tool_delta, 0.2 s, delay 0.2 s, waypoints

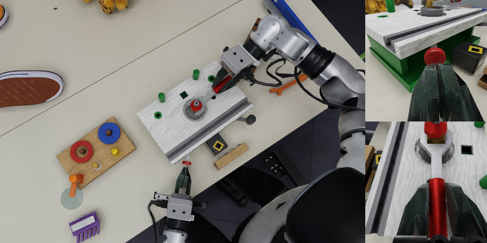R 89 669 254, -59 62 -51, -65 0 76, 16. L 12 714 65, 15 9 98, 99 -2 -15, 0. Camera 771, 1 97 25, 100 -1 0

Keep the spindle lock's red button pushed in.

R500507500508500492484 L502501502500501501500
